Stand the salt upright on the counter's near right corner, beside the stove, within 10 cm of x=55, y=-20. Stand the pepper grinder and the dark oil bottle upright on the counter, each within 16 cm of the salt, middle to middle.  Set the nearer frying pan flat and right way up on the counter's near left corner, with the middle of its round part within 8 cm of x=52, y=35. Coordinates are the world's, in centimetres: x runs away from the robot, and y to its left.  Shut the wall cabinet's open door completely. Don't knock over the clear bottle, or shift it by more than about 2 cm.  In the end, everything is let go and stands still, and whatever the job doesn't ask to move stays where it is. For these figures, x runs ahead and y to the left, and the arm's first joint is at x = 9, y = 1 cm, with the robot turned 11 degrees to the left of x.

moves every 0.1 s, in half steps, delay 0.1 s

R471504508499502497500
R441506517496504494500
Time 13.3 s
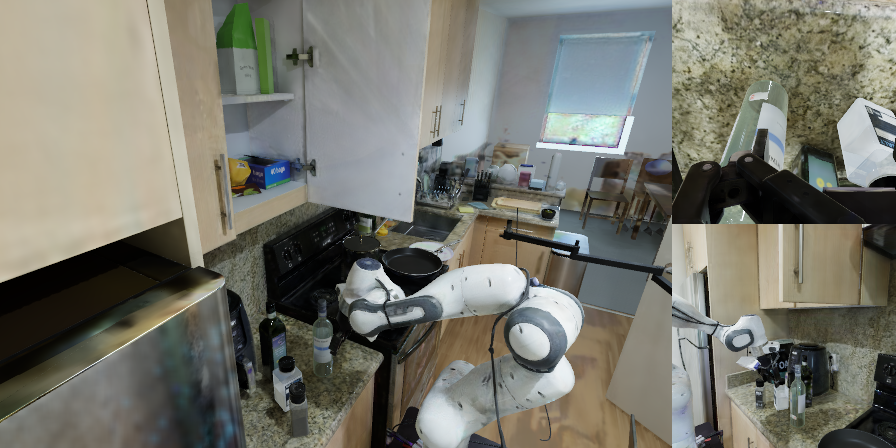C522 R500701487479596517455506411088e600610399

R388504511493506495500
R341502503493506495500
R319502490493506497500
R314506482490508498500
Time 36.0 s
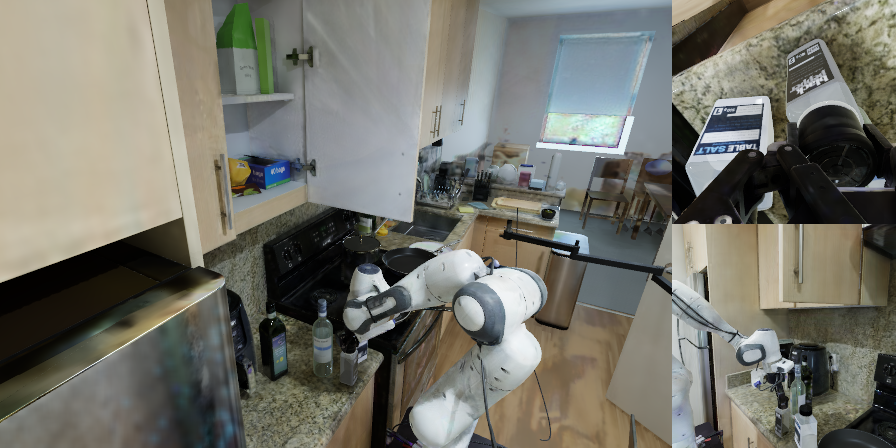C522 R509717505487598515417497444049e581603408

R514508503504504495490
R514506501504504495490
R514506501504504495490
R514506501504504495490
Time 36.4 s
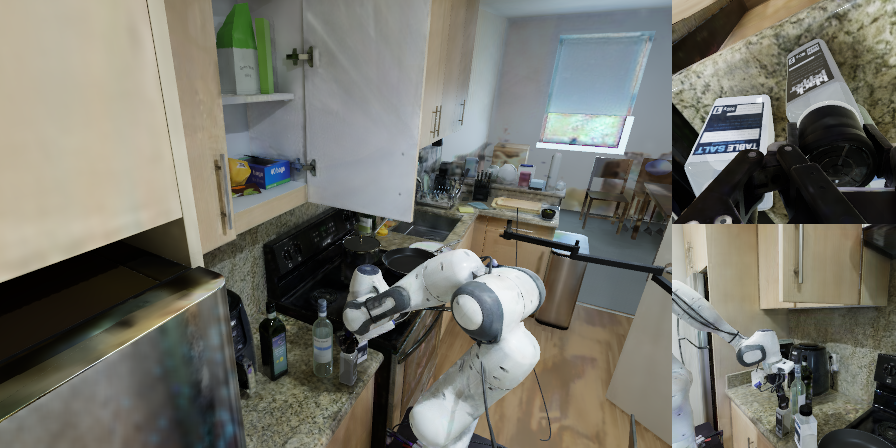C522 R509717505487598516417498444049e581603408

R513506501
R510506497
R506506496
R505506493
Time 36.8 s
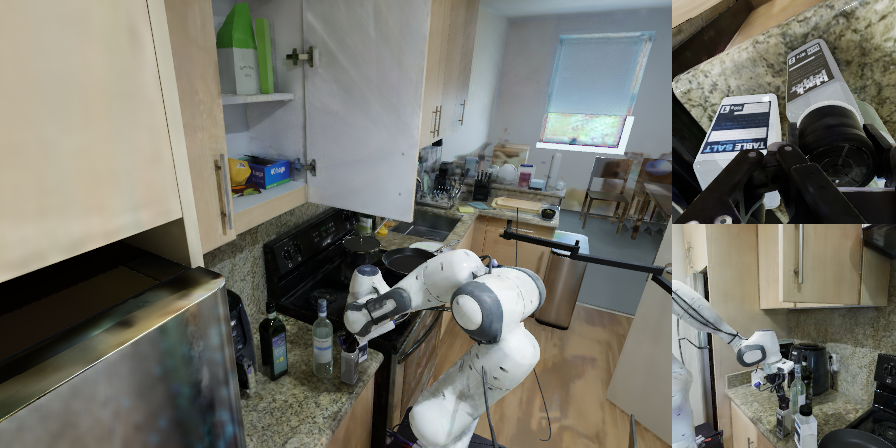C522 R510718506488598518416500445049e581603408

R505506493
R507506494
R507506494
R507506494
R505506493498500499539
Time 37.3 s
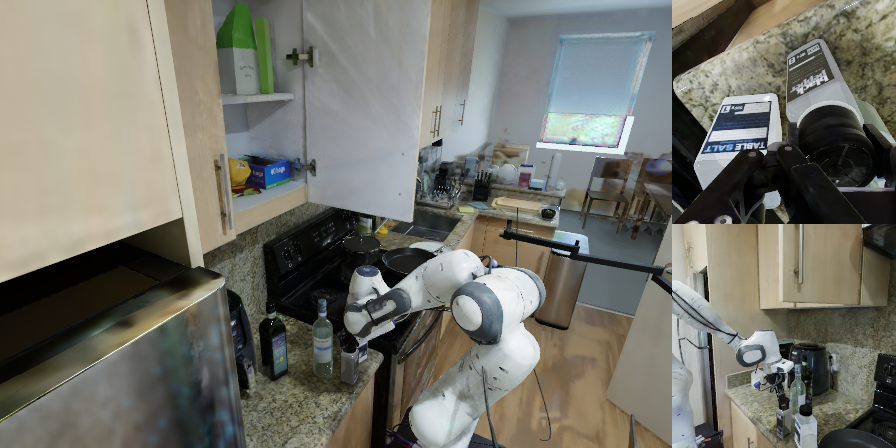C522 R510718506489598518416500446049e580603408

R505506493498500499539
R505506493498500499539
R501502498500498500530
R497494503502498501520
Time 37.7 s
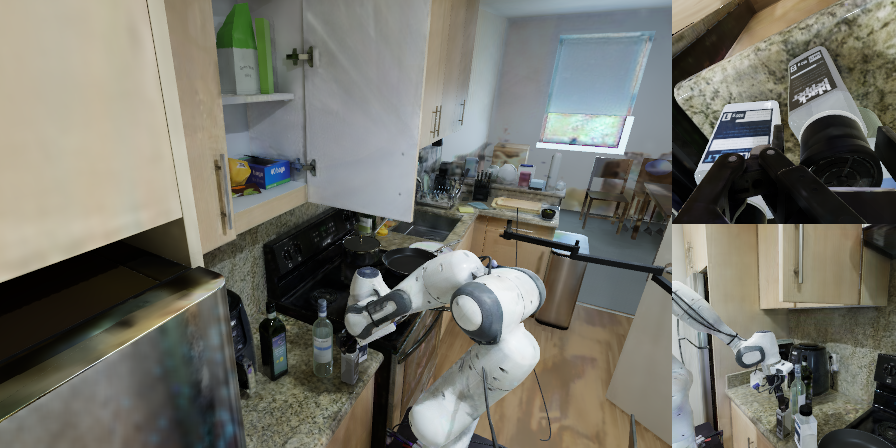C522 R511719505489598517416500446072e580603408

R496492505501498503511
R497492503
R497494503
R497494501
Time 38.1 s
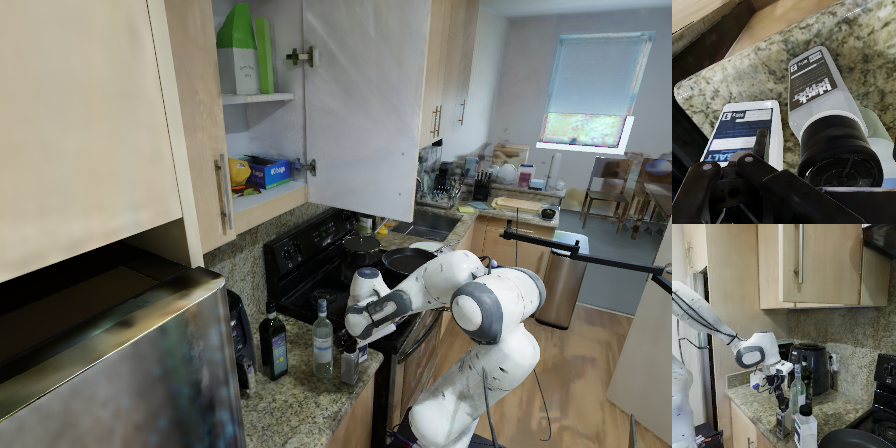C522 R511719505489598518416500446088e581603408

R497494501
R497494501
R498496499
hold
hold
